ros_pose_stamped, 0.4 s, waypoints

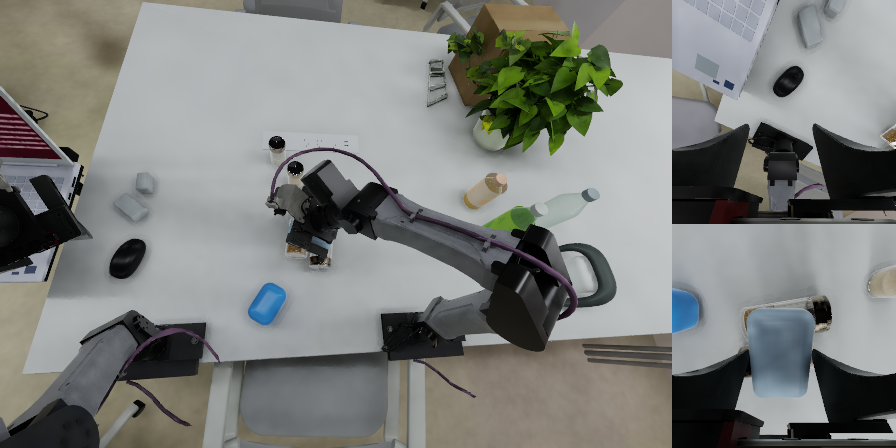R 228 -37 78, 14 48 -87, 96 -28 0, 86. L 163 402 213, 36 20 -91, 49 -87 0, 86. Camera 7 3 707, 36 -14 -92, -5 -99 14
right_pose: {position: {x: 0.2285, y: -0.0367, z: 0.0777}, orientation: {x: -0.773, y: -0.580, z: -0.205, w: 0.155}}
right_gripper: {position: 0.0865}
left_pose: {position: {x: 0.1626, y: 0.4019, z: 0.2129}, orientation: {x: -0.945, y: -0.249, z: -0.205, w: 0.052}}
left_gripper: {position: 0.0864}

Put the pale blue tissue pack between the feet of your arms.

right_pose: {position: {x: 0.2282, y: -0.0370, z: 0.0765}, orientation: {x: -0.774, y: -0.580, z: -0.204, w: 0.155}}
right_gripper: {position: 0.0460}
left_pose: {position: {x: 0.1626, y: 0.4019, z: 0.2130}, orientation: {x: -0.945, y: -0.249, z: -0.206, w: 0.053}}
left_gripper: {position: 0.0870}
